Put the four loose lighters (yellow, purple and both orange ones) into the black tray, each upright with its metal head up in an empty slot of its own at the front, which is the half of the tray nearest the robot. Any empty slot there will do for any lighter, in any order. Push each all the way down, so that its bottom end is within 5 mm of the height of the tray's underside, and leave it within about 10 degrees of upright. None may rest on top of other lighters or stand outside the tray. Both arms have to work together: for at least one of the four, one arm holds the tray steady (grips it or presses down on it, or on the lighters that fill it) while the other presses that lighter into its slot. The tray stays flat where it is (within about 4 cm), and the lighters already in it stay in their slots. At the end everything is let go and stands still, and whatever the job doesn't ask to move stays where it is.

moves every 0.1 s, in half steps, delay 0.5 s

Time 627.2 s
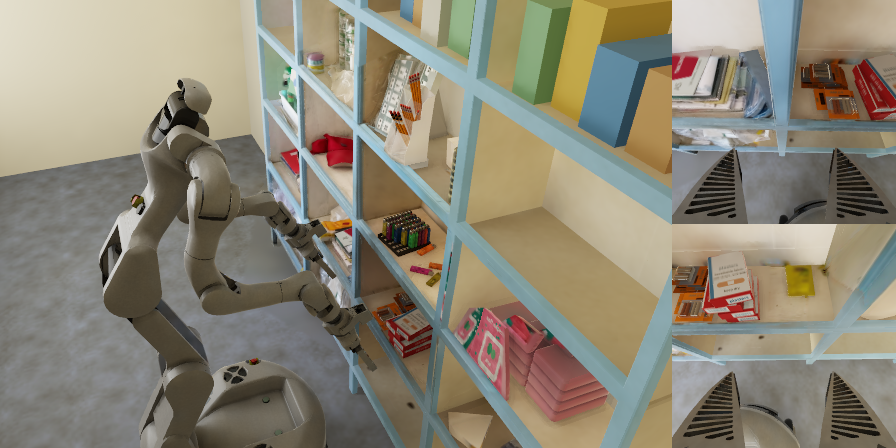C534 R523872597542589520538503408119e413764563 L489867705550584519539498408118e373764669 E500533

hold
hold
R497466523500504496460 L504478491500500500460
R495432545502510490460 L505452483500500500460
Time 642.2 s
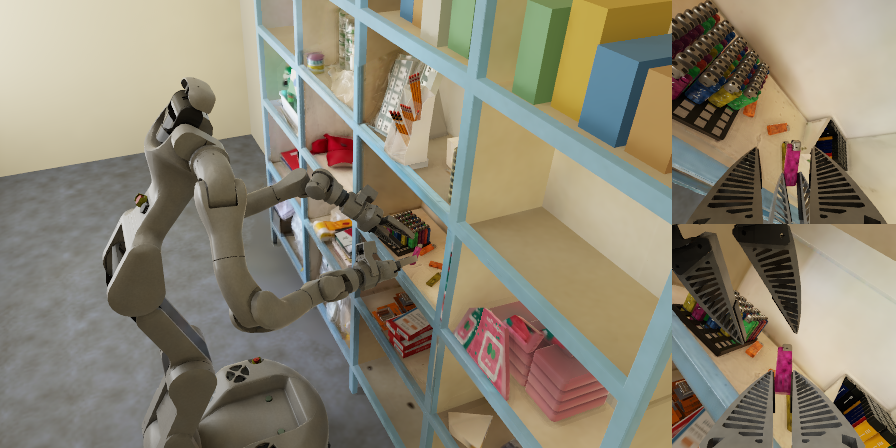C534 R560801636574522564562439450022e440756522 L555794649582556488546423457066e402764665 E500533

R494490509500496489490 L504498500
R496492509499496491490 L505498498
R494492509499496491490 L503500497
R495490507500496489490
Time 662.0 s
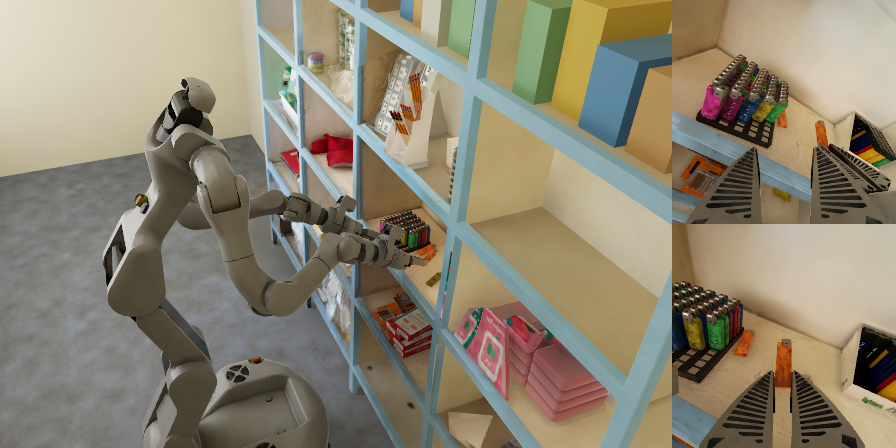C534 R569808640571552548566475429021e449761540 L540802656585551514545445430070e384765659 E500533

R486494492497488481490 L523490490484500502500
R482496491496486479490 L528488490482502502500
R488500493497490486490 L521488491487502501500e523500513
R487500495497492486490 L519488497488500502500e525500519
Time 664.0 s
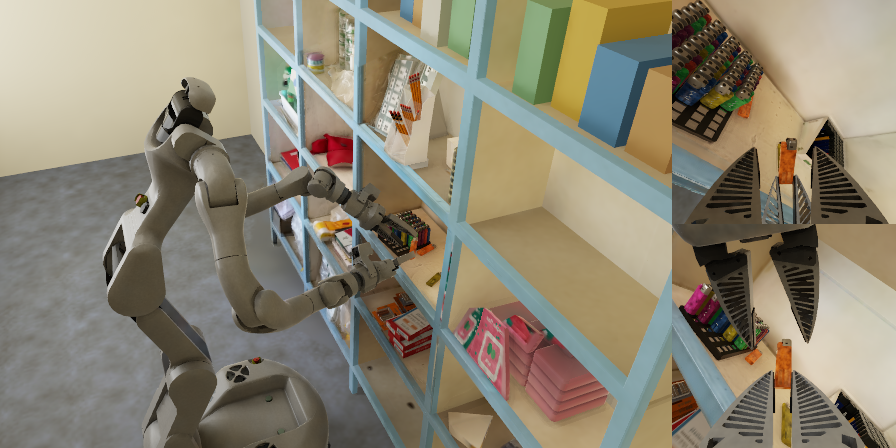C534 R558798638572515568557431454021e442755521 L557792649582556488546423456070e404763666 E500533

R496492509501496492490
R497494507499496491490
R497494507499496493490
R495494507500498494490 Le501500513
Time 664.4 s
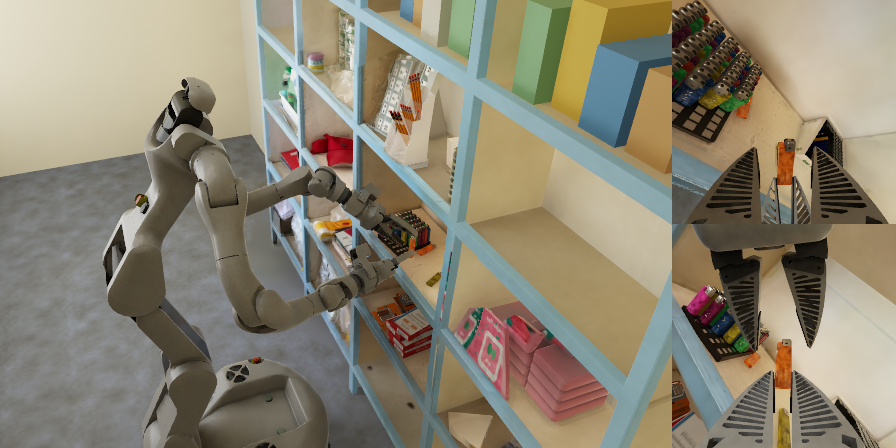C534 R557797639572510569553428456021e442755522 L557792648582556487546423457070e405763668 E500533

R495494507501498492490 Le503500514
R495496507500496494490 L502502505
R497494507
R497494507
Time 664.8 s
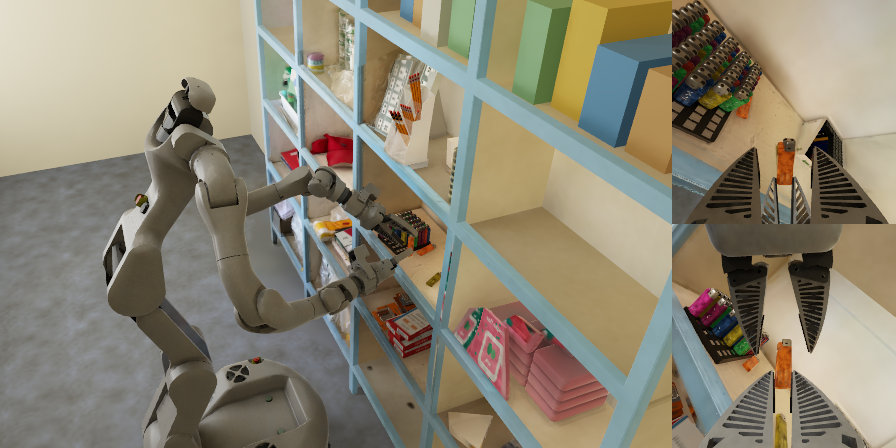C534 R557796639571507571550425457021e443756523 L557792648582556488546422457070e405763668 E500533

R495496507
R495496507
R496498505
R496500505
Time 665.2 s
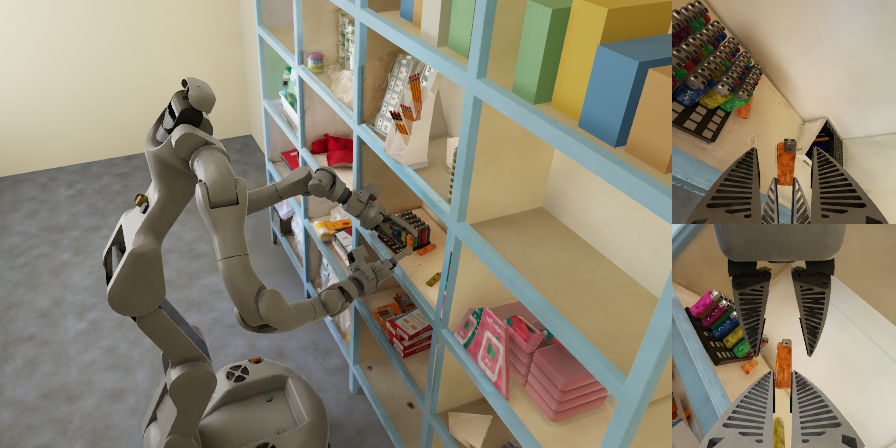C534 R556796640570504571548423457021e443756523 L557792649582556488546422457070e405763669 E500533

R495502502
R496504500
R497504501
hold
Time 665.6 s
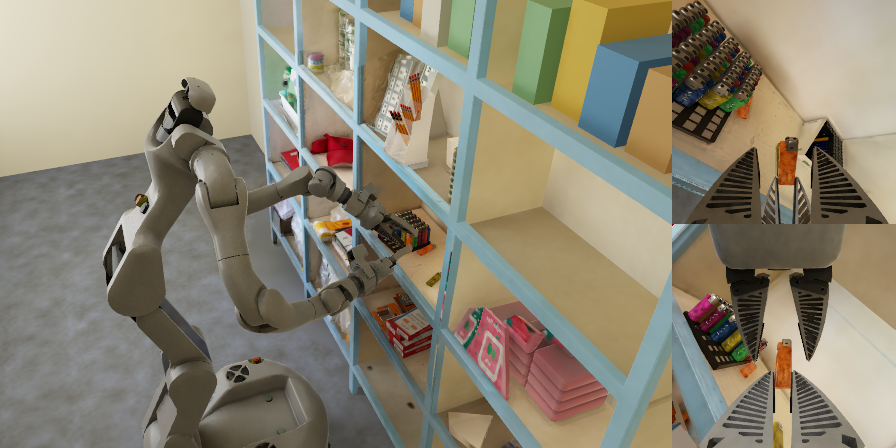C534 R556794641570503572548424457021e443756523 L557792649582556488546422457070e405763670 E500533

hold
hold
hold
L503496510502502501492
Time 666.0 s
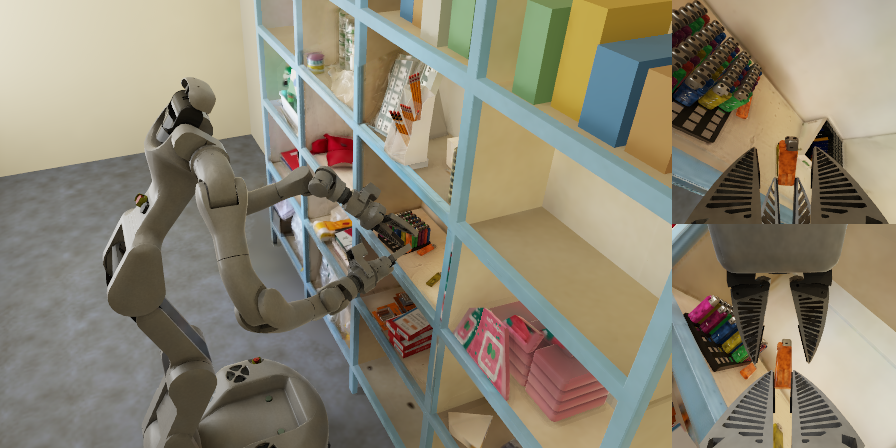C534 R555794641570503572548423457021e443756523 L557792649582556488546422457070e405763670 E500533

L504490517506502502492
L505492515506502500465
L504496506503502499471
L501498503500502500486
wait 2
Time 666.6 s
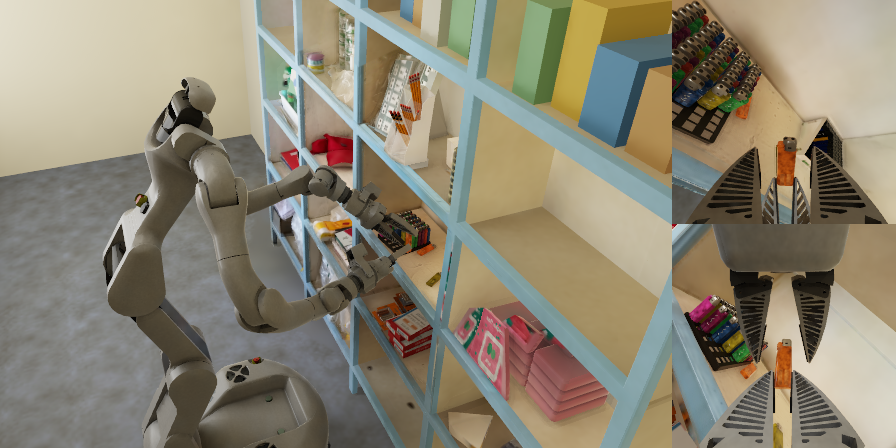C534 R555794641569503572548423457021e443756523 L558791649582556487546423456065e406763670 E500533

hold
hold
L500502500500500500482
L500502500500500500482
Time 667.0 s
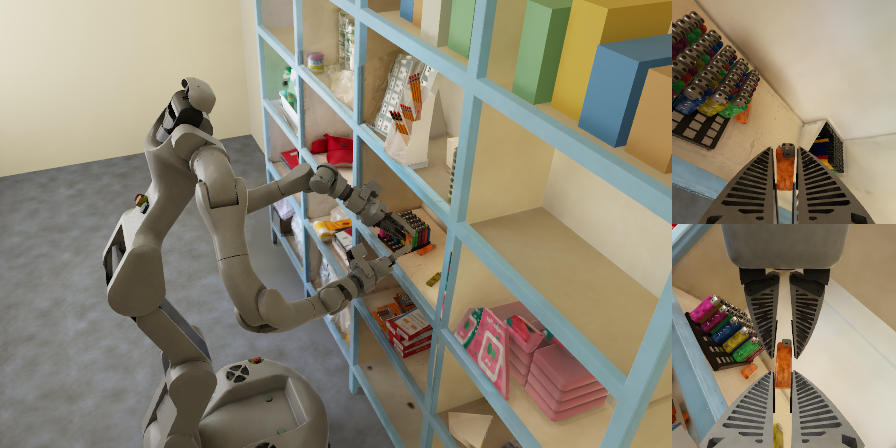C534 R555794641569503572548423458021e443756523 L558790650582556488546424455030e407762672 E500533

L500502500500500500489
L500502500500500500490
L500502500500500500490
hold
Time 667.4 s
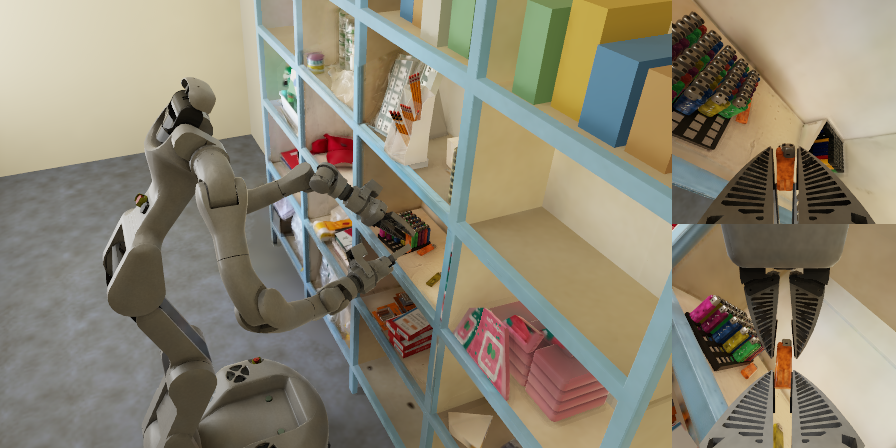C534 R555794641569503572548423458021e443756523 L558790651581557487546424454030e407762672 E500533

hold
R500500500500502500517
R500500500500502500517
R500502500500500500513
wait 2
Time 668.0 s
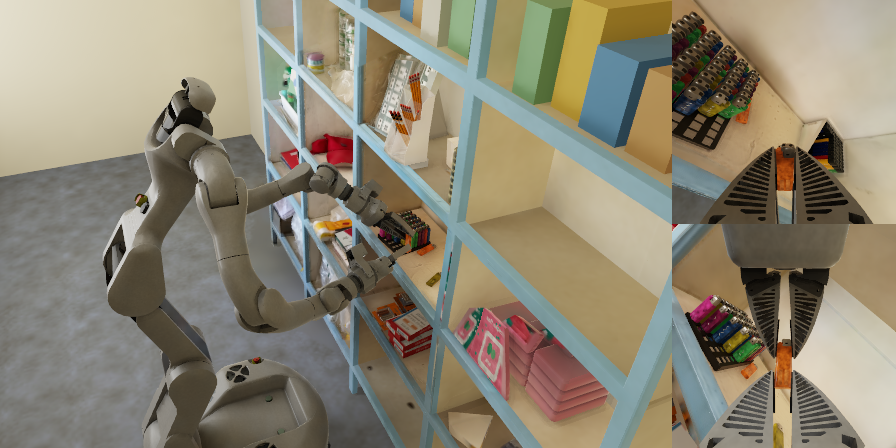C534 R555794641569503572548423458021e443756523 L558790651582557487546424454023e407762672 E500533

hold
hold
R492498493 L501498507
R485498483 L504494512
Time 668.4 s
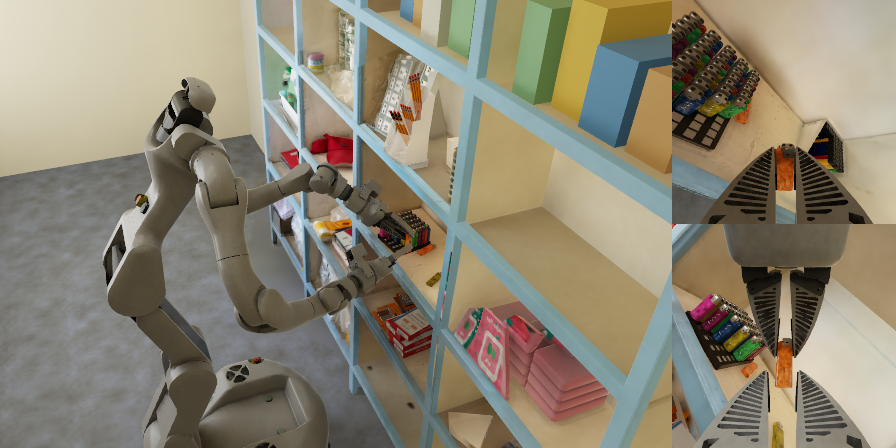C534 R555794641570504572548423458036e443756523 L558790650582556487546424454023e407762672 E500533

R485502483 L504494512
R487502480 L496492509505498498490
R484500476 L487492510512498496490
R481502473 L482492512514496497490
R480502475 L482492512514496497490
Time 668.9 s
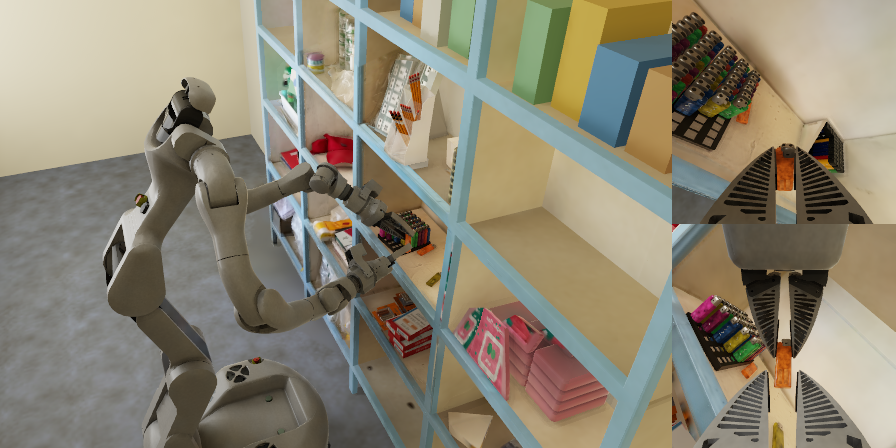C534 R554794641570503572548423458036e442755522 L558790651581557488546424454023e406762672 E500533

R487502480 L487494510510498497490
R497504475500504511500 L486498514512498496490
R507506471503506520500 L482500519517496494490e472508483
R509512467501506524500 L480500518519496495490e468508477
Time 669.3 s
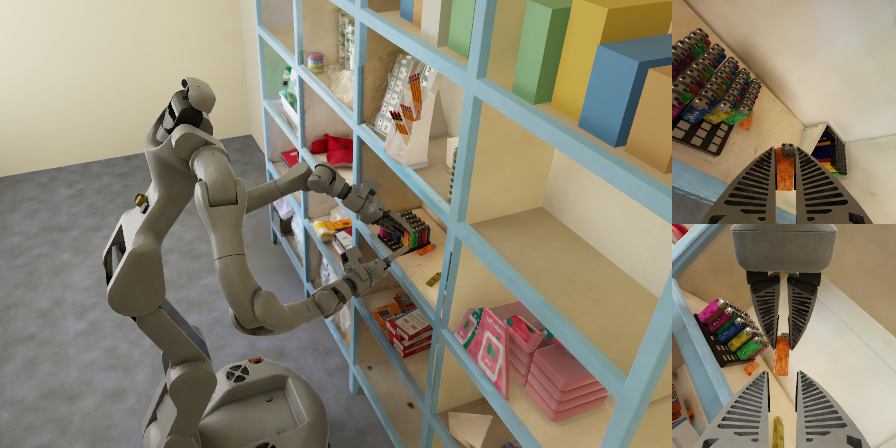C534 R550794637569503572547423458036e440754519 L557789653582556491545426451023e405763672 E500533

R505512476500504517500 L485502505510498497490
R510510480499504514500 L490502504510498497490
R519512480499504519500 L489502513515496495490
R526512478500506522500 L487502516519496495490
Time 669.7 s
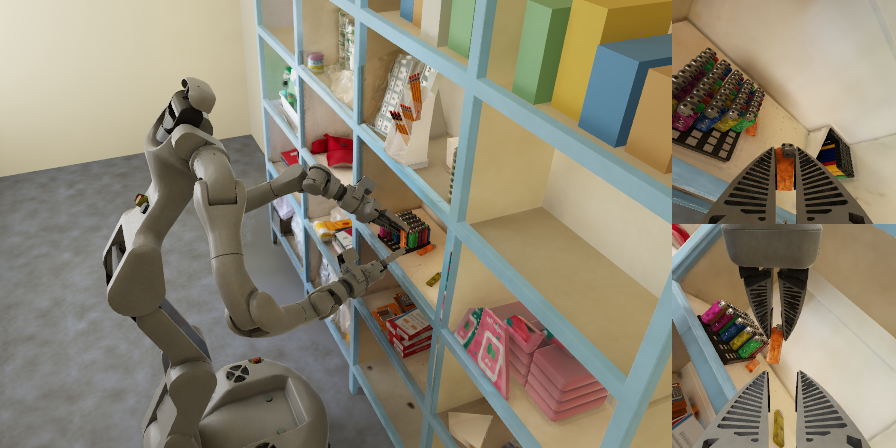C534 R548793633570505571550425456036e438751515 L554788656584555498545430444023e401763672 E500533

R518510481500504517500 L490504513514496497490e483504484
R519510484500504517500 L492504514512496496490e484504481
R524512484500506522500 L491506512515498495490
R528512483500506522500 L490506513517498496490
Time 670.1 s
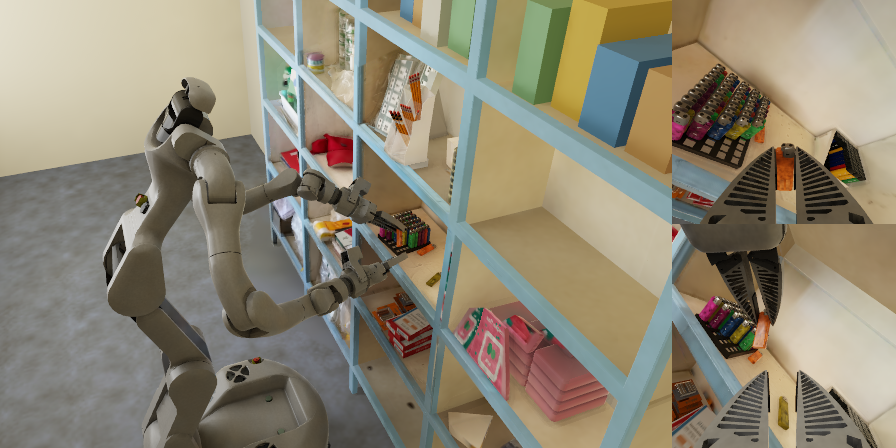C534 R550794629571514569558433454036e438748511 L551789659585552506544435438023e397764669 E500533

R522508487500504515500 L492506514512496496490
R524506488500504515500 L497510514512496496490
R528510490501506520500 L499512514517496496490
R532508489500506522500 L500514515519496497490e494502493
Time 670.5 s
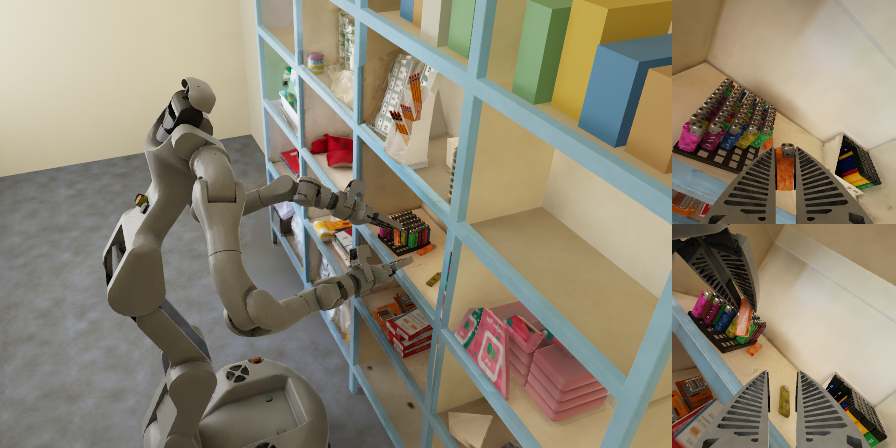C534 R554796626571523567565441452036e440746509 L549790662586549514544441432023e393765668 E500533

R524506493500504517500 L500510511512498496490e494502489
R526506495502504516500 L501512507512498496490
R528510494503506520500 L504512510515496495490
R535510494500506522500 L506514511517496496490
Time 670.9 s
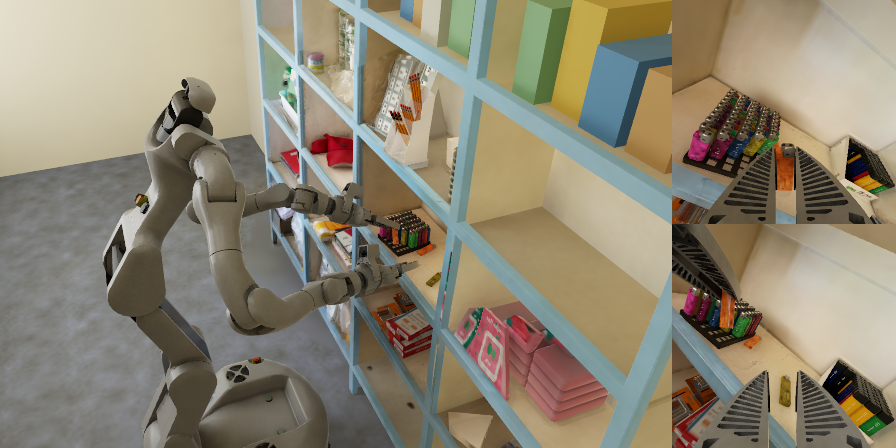C534 R558798624569531565570451449036e442746509 L548791664587544520544447427023e391765668 E500533

R527506496500504515500 L507508509514498497490
R527506498502504516500e519512523 L512506509514498497490
R525514501501506520500 L515506510515496495490
R526514504501506520500 L516506509515496495490
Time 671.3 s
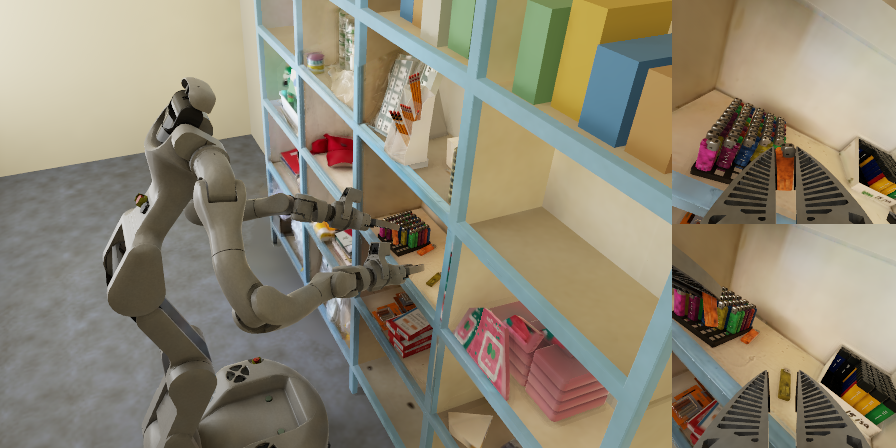C534 R563800623566539564575461446036e446746510 L548793667588540527544454423023e390765667 E500533

R525510503502504518500 L514504508515498495490
R518512503502504516500 L515504506513498494490
R515512506503504514500 L514504503512498496490
R512514507501504513500 L514502503510498496490
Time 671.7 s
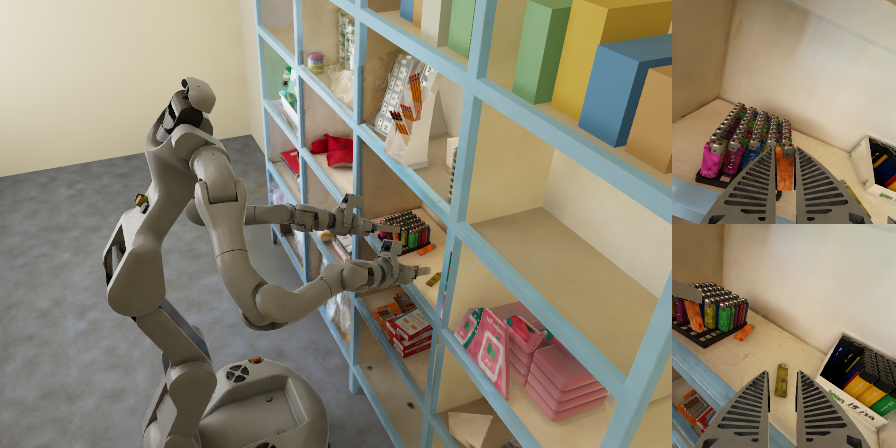C534 R568802623563547562577471444036e450747513 L549796669588535533545462419023e392765667 E500533

R510514506501504513500 L513500505510498496490
R509510506501502513500 L514500503508498497490
R507510505502502512500 L512500503508498497490
R507508505501502509500 L510498502505498498490
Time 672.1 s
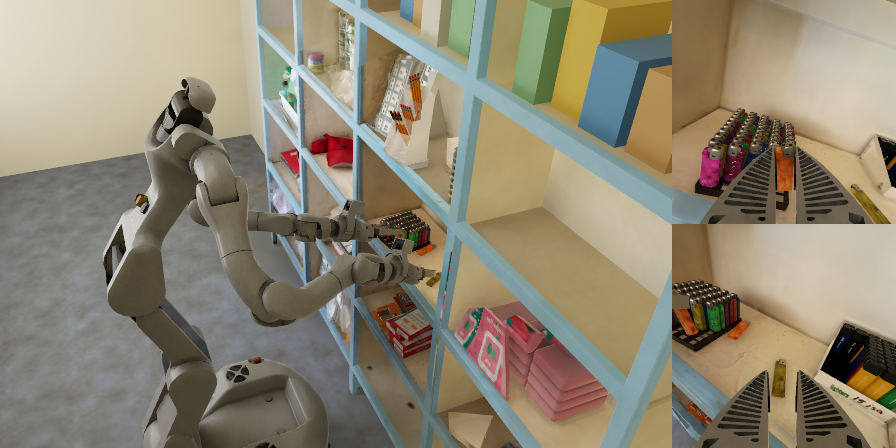C534 R572805623559553561578480441036e455748518 L551798670588529537545469416023e395765667 E500533

R502512505501502509500 L507498503
R500510504501502509500 L507496503
R500510504501502507500 L506498502
R500510504501500507500 L506498502
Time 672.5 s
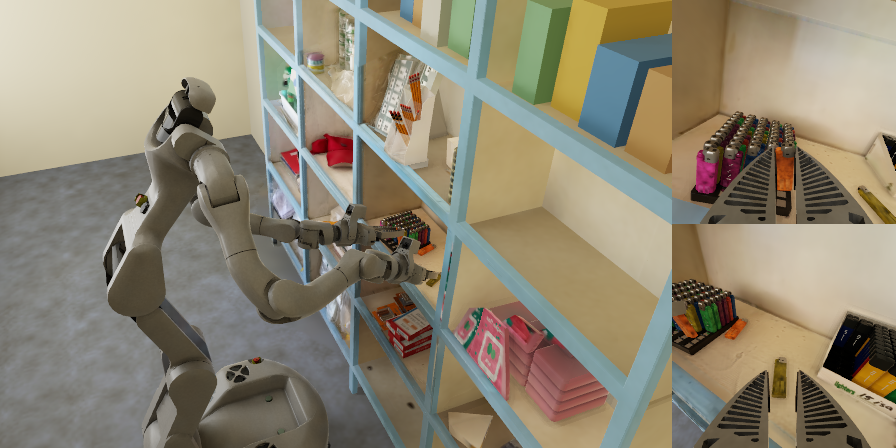C534 R574807624556558560578487439036e459749522 L553799671588525540546474415023e398764667 E500533

R499512504500500506500 L506498502
R501508503500502506500 L506498502
R499508502501502507500 L506498502
R502508501500502506500 L506498502
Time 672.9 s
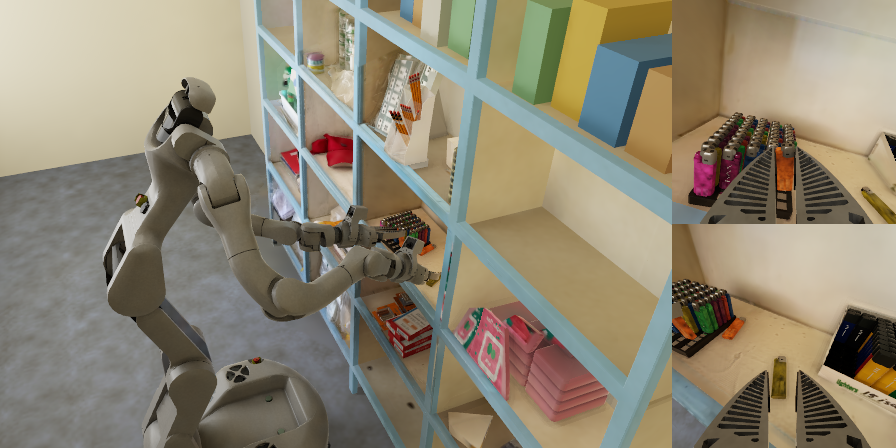C534 R575808625554560559578491438036e461750524 L554800671588524541546475415023e400764667 E500533

R499508502 L506498502
R499506504500500504500 L506498502
R499508502501500507500 L506498502
R499508502501502507500 L505496504
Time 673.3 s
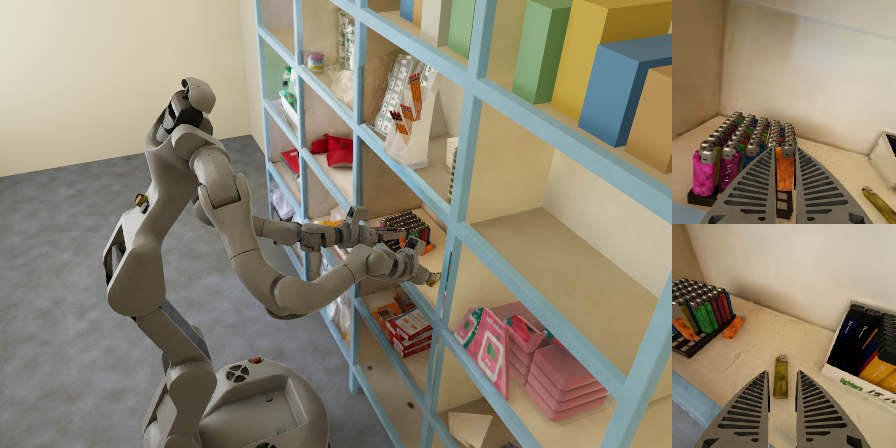C534 R575810625552562559578493438036e462750526 L554801671588524541546475415023e400764667 E500533

R499508502 L505496504
R499508502500500504500 L505498504
R499508502500500506500 L505498504
R499506502501502507500 L504500501
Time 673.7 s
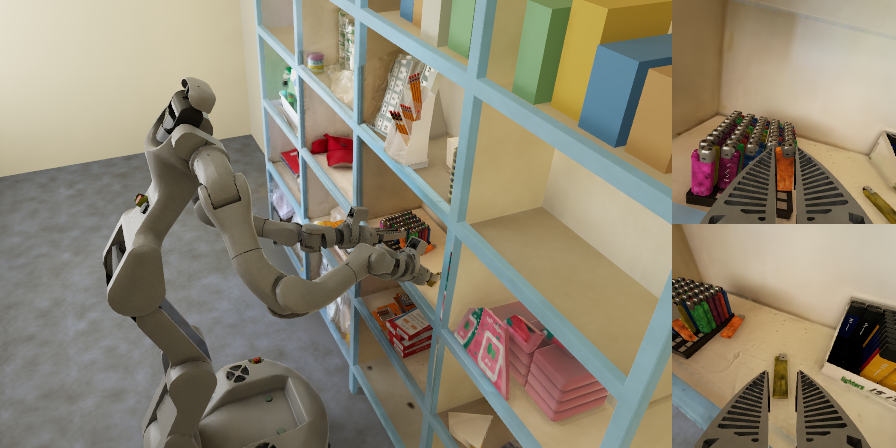C534 R575811626551563559578495437036e463750527 L554801671588524541546475415023e401764667 E500533

R499506504 L504502501
R499504502
hold
hold
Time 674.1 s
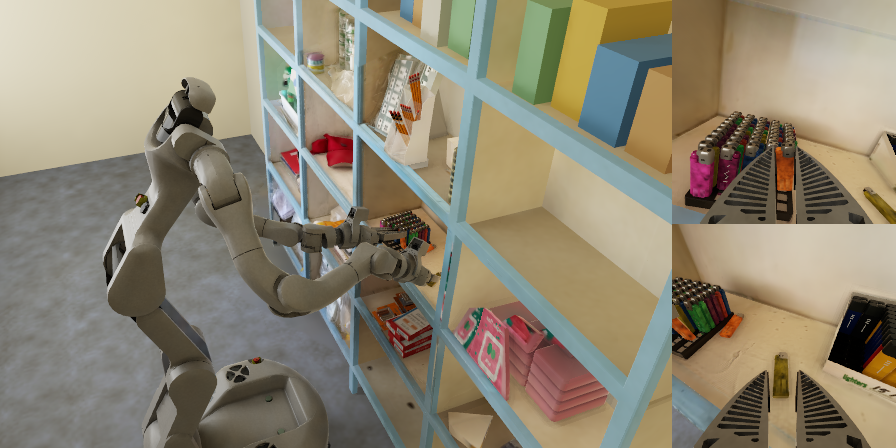C534 R576812626550564558577497437036e464750528 L555801671588524541546475415023e401764667 E500533

hold
hold
hold
hold
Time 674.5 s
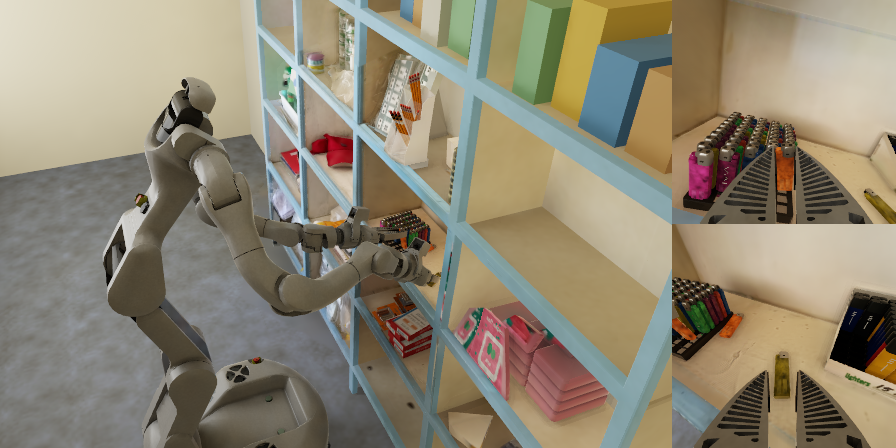C534 R576812626549565558577499436036e465750529 L555801672588524541546475415023e402764667 E500533

R501504503 L500508500
R500506504 L500512500503500499490
R500508504 L500514500
R499510502 L500512500
R502508501 L504508501
R502508501 L507504503
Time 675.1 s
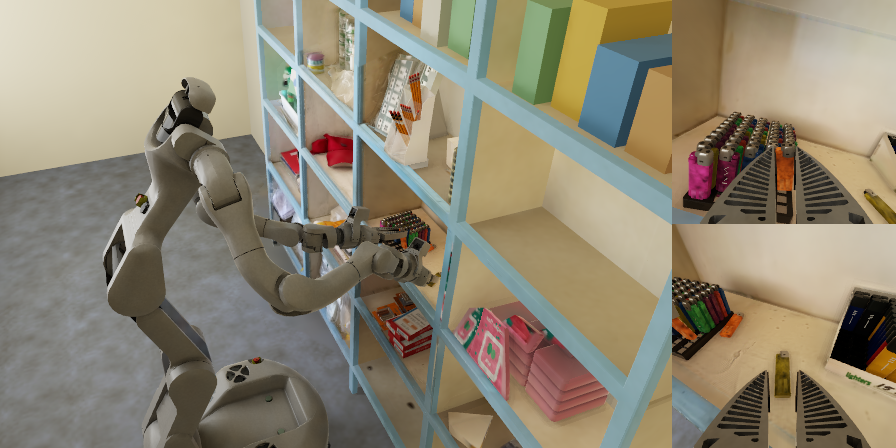C534 R575813626549565558577500436036e465750529 L555801672588524541546475415023e402764667 E500533

R501508503 L503504503
R501508503 L498504506504500501490
R501506503 L499504502509500506490
R502504501 L501504498514500508490
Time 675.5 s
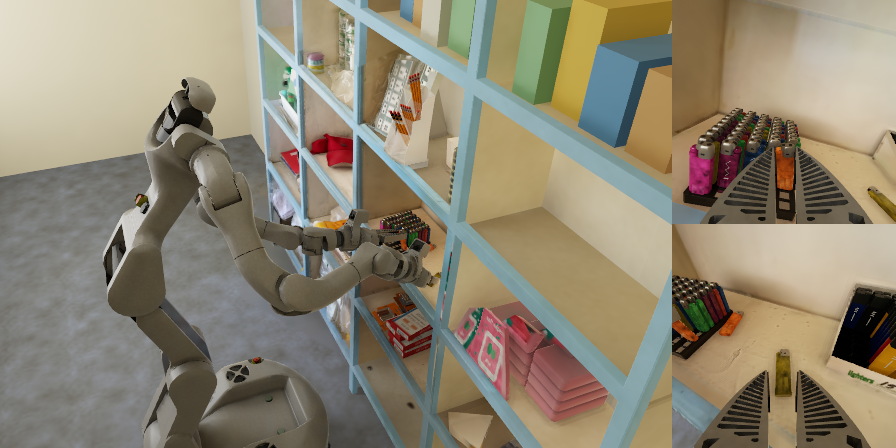C534 R575814627548565558577501436036e465750530 L555804672588523541546475415023e403764667 E500533

L502504494514500508490
R502504501 L502504494512500507490
R501504503 L502504494512500507490
R501502503 L501504496509500506490
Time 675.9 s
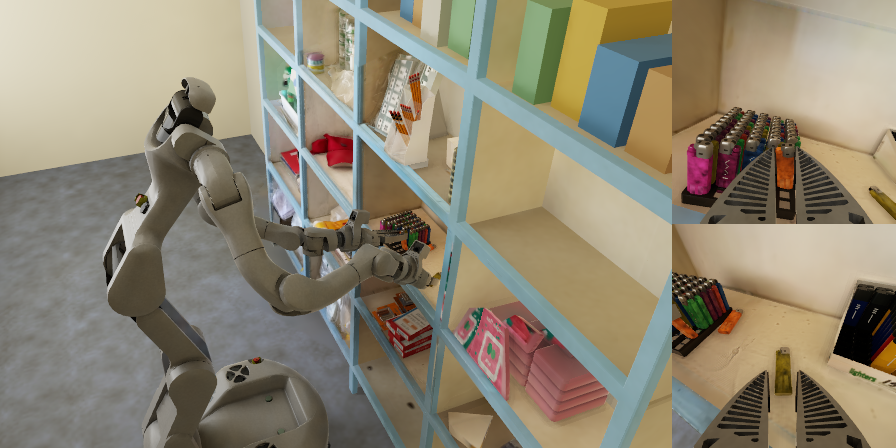C534 R575816627548565558577501436036e465751530 L556804672588523541546476414023e404763667 E500533

R502502501 L501504496507500505490
L501504496507500503490
L501506496507500503490
L501506496507500503490
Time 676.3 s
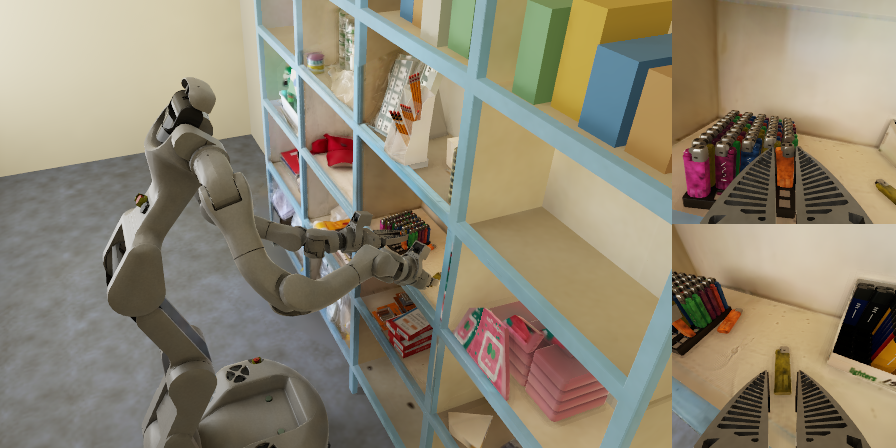C534 R575816626548565558577501436036e465751530 L556805672587523543547486413023e406763667 E500533

R500504500 L501506496505500504490e503500488
L500508496505500504490e501500486
L499508493505500504490
L499510493507500505490
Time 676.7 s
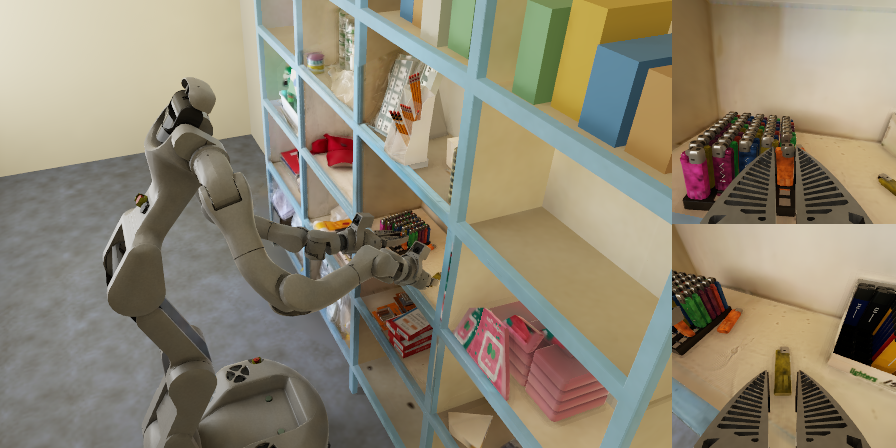C534 R576816627549565559577500436036e465751531 L557805671586523544548491413023e407763666 E500533

R500504500 L500510496507500505490
L500512496507500505490
L500514496507500505490
L498512495
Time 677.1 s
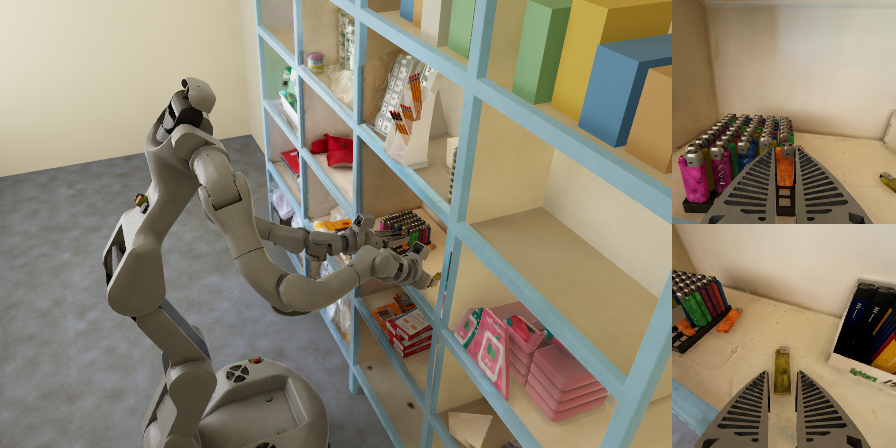C534 R576816627549565558577500436036e465751531 L557805671586523545548494412023e408762665 E500533

L497512497
L497512497
L497512497
L497512497
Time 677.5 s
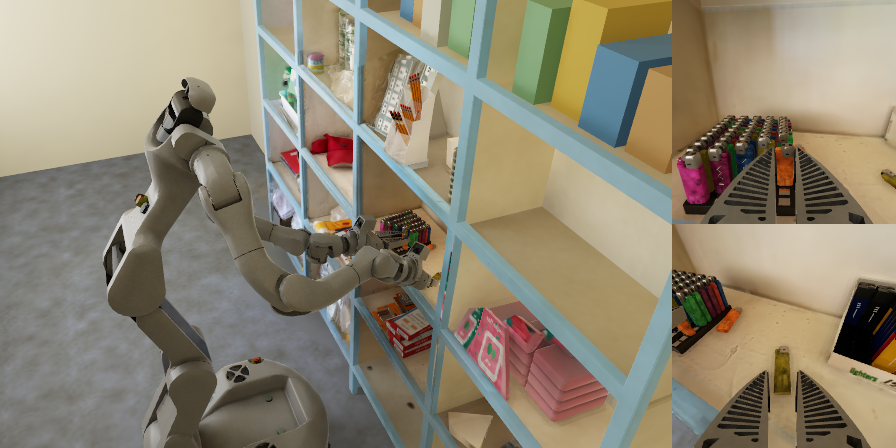C534 R576817627549565558577500436036e465751531 L558805670586522547548498413023e410762664 E500533

L495512496
L495512496
L497512497
R500502500499500502477 L500508500497500507490
R500500500499500502477 L505506504493500512490
R500500500500500500490 L504502501494500509514
R500500500500500500493 L499500497499500504505
R500490500500500500493
